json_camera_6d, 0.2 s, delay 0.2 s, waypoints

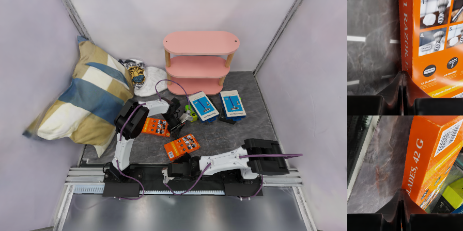R 59 220 810, -25 0 97, -46 -88 -12, 0. L 20 137 887, 51 77 39, 27 29 -92, 0. Camera 855, -3 -50 -87
{"right": {"position": [0.059, 0.220, 0.810], "rotation": [-0.851, 0.480, -0.214, -0.464, -0.877, -0.121], "gripper": 0.000}, "left": {"position": [0.020, 0.137, 0.887], "rotation": [0.817, -0.575, 0.054, 0.265, 0.290, -0.919], "gripper": 0.000}}

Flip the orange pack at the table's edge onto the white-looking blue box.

{"right": {"position": [0.028, 0.153, 0.789], "rotation": [-0.858, 0.462, -0.224, -0.434, -0.886, -0.165], "gripper": 0.000}, "left": {"position": [0.016, 0.132, 0.891], "rotation": [0.824, -0.565, 0.040, 0.246, 0.293, -0.924], "gripper": 0.000}}
